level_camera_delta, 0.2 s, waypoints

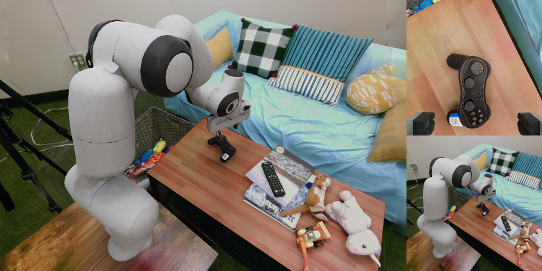R 108 673 670, 0 100 0, 88 0 47, 78. Camera 1269, 0 73 69, 100 0 0

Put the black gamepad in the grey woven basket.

R500511500500500500501
